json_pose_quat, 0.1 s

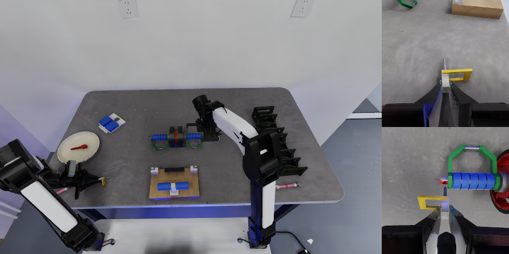R 445 -126 128, 43 1 -90, -2 100 0, 9. L 241 359 17, 23 -84 -50, -96 -26 0, 8. Camera -126 -53 815, 64 -1 -76, -1 -100 0
{"right": {"position": [0.445, -0.126, 0.128], "rotation": [0.219, -0.011, 0.976, 0.001], "gripper": 0.009}, "left": {"position": [0.241, 0.359, 0.017], "rotation": [0.303, 0.687, -0.526, 0.399], "gripper": 0.008}}

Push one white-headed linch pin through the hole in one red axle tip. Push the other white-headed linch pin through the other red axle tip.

{"right": {"gripper": 0.000}, "left": {"position": [0.243, 0.359, 0.018], "rotation": [0.302, 0.687, -0.527, 0.399], "gripper": 0.000}}
